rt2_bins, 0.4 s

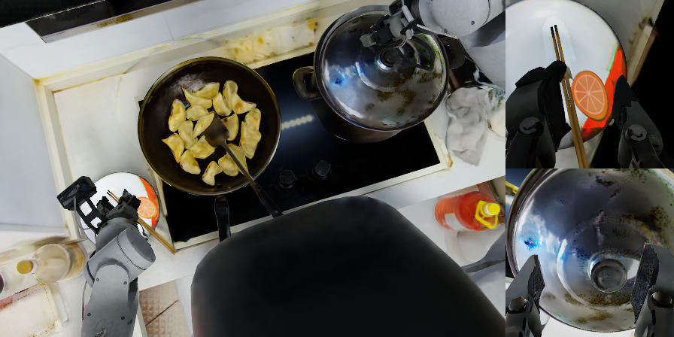R 486 -330 334, 37 11 -92, 32 -95 1, 71. L 360 282 130, 59 15 -79, 38 -92 11, 33. Camera 185 17 995, 18 -5 -98, -30 -96 0

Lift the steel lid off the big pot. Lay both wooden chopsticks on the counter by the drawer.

0 113 106 108 122 158 134 106 106 131 85 123 144 155 188
